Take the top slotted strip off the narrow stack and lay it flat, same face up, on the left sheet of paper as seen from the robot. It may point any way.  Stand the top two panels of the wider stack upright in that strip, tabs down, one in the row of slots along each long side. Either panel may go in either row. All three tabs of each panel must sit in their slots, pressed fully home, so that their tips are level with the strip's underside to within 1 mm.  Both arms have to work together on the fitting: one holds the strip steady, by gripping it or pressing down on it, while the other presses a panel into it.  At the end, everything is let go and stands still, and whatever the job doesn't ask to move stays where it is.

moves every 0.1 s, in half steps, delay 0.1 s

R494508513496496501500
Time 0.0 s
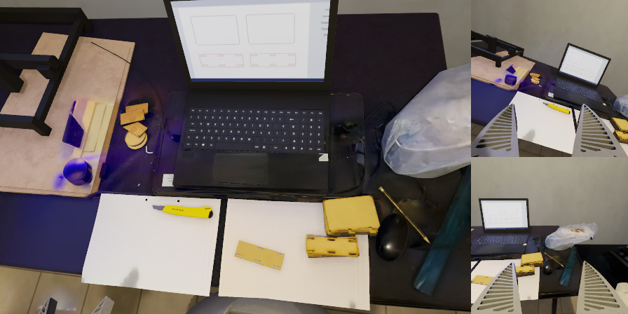C564 R542648246515536592599498484119e497614089 L412654264513541590596471500119e404610102

R486518529494490501500
R477524548490484500500
R473530559488480500500
R475524559490480500500
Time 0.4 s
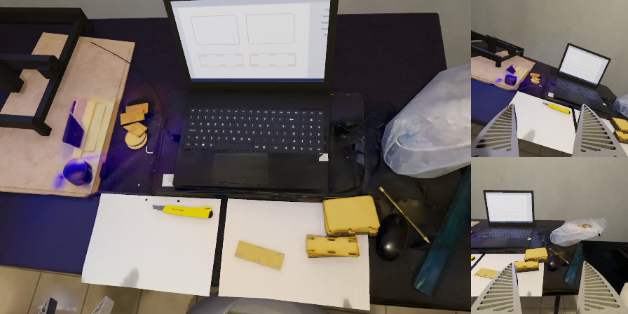C564 R538655255505545589600498495119e505627099 L412654264513541590596471500119e404610102

R475524561490480500500
R474530563488480500500
R476526563488480500500
R478526562488480500500
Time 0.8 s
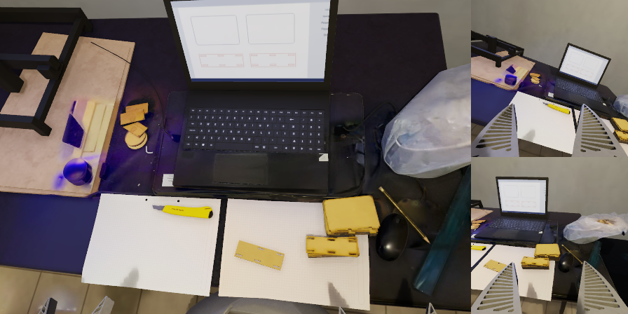C564 R533662264494552585600499508119e516641114 L412654264513541590596471500119e404610102

R478530564486482500500
R481524556488486500500
R479520546482494499500
R482526539480498499500e613504609
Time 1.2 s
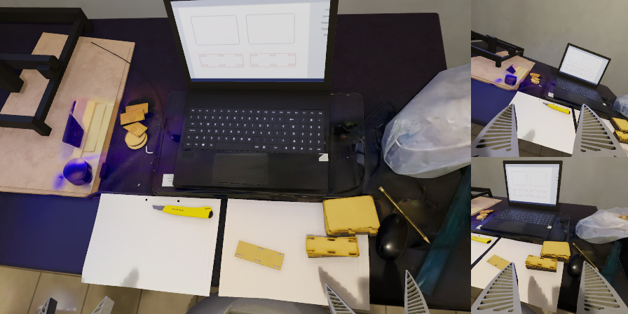C564 R528668274486561578599501517119e529649133 L412654264513541590596471500119e404610102

R495510529482502499500e635484593
R508516525473508496500e647470618
R510524527463514494500e639462654
R511528529452518494500e765352657
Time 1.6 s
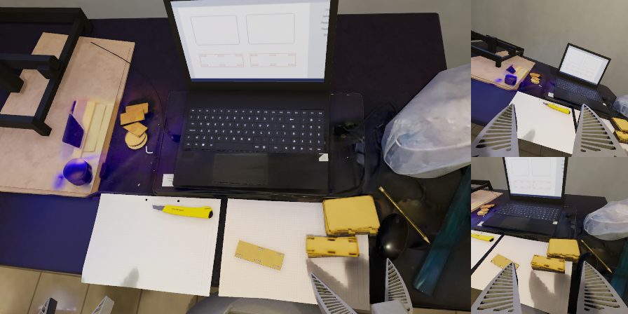C564 R523671279485566573599504516119e544647148 L412654264513541590596471500119e404610102

R513532528444522493500e812254686
R552548522433534489500e805188716
R636568500432548481500e745210673
R720578493437562474500e687248617
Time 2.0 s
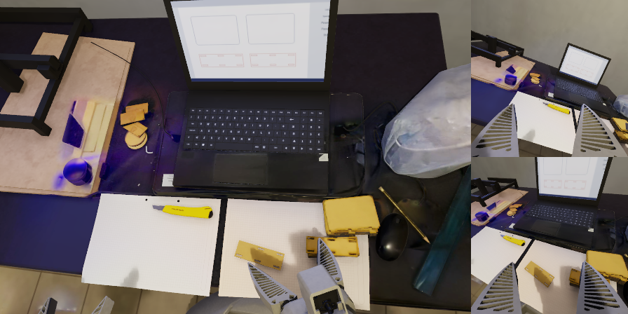C564 R491668284468571563593512534119e566633167 L412654264513541590596471500119e404610102

R762564502451568472500e634296561
R733526513472558476500e585356525
R647484529493536485500e541420505
R544488531489516494500
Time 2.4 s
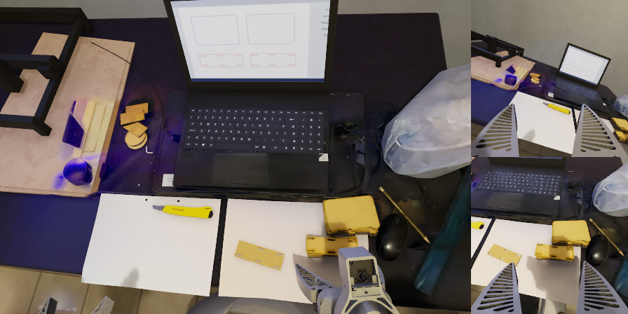C564 R523678284495586551600504504119e583608180 L412654264513541590596471500119e404610102

R498510527475512498500
R501488555477514498500e488392628
R507470566487512496500e483408606
R507466566489510496500e476430589
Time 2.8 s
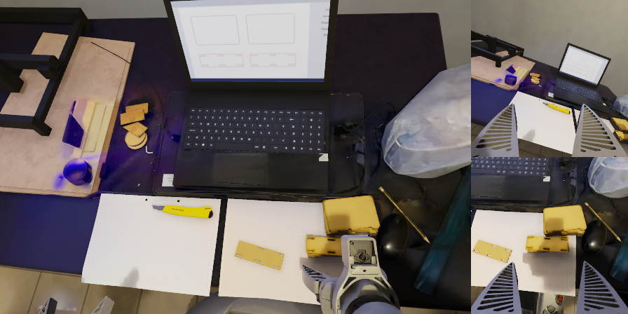C564 R522686284498594534600503497119e583597193 L412654264513541590596471500119e404610102

R498474551491508497500
R494492527489506498500
R496506511489504498500
R498500514491502497500
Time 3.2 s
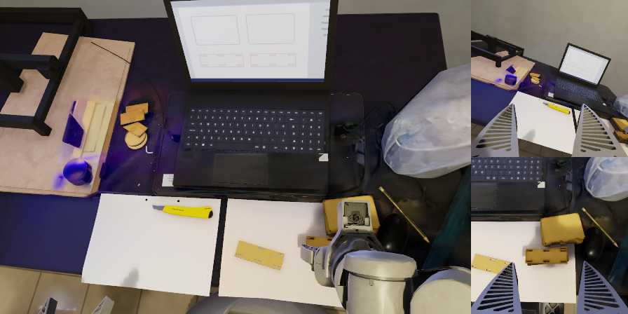C564 R522684291500596527600502492119e578589205 L412654264513541590596471500119e404610102

R497504509490502500500e481468535
R497504509490504500500e479464536
R495494519494504499500
R496494515
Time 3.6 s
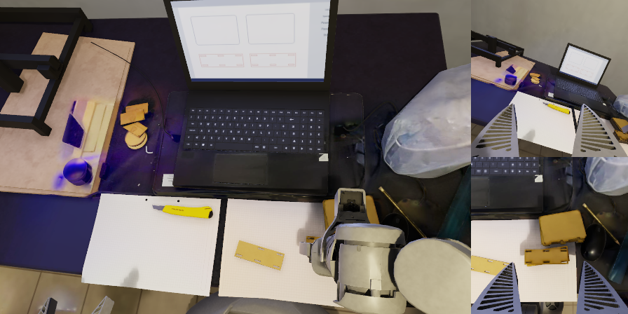C564 R521685293501598520599501489119e575585210 L412654264513541590596471500119e404610102

hold
hold
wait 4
R501512504
R501524508
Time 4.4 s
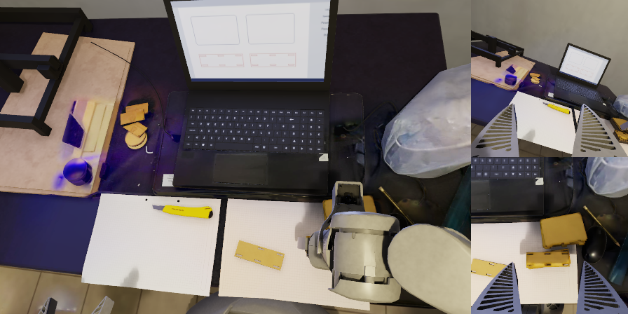C564 R522686293501598520599501489119e573585212 L412654264513541590596471500119e404610102

R499534508500498500500
R501534506e492484511
R499530504e492476513
R495504521
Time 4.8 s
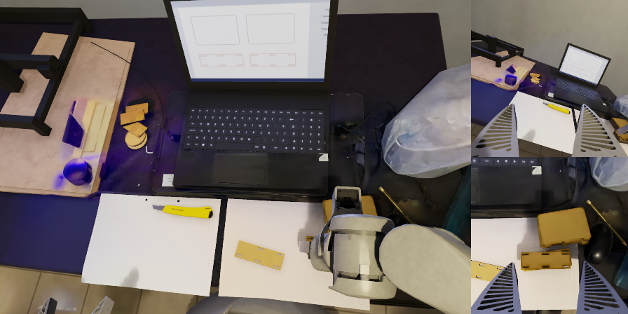C564 R522693293502598518600500490119e572585214 L412654264513541590596471500119e404610102

R494504515
R497510507
R499514504e495480509
R498514502e495476509
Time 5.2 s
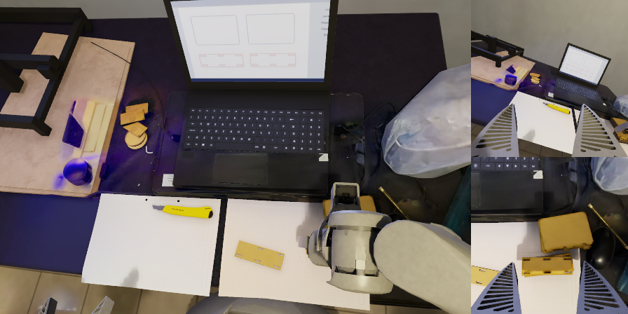C564 R522696293502598518599500490119e571582215 L412654264513541590596471500119e404610102

R494498515
R494502513
R499508504
R498508502e497488505
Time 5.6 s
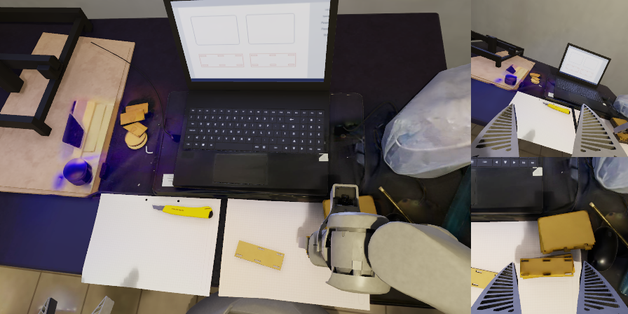C564 R522695295502598519599500490119e570580216 L412654264513541590596471500119e404610102

R498506500e499488504
R495494509
R493494507
R493496505
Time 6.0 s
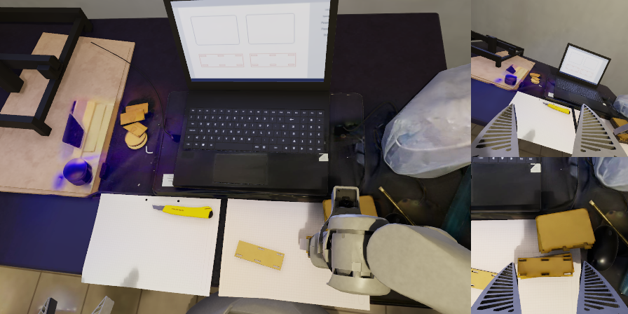C564 R523697294502598519599500490119e570579217 L412654264513541590596471500119e404610102

R493498505
R495498505
R495498505
R495498505
R495498505
R495498505
R497498505
R496498503
R496498503
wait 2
R498498500500498502495
R498498500500498502495
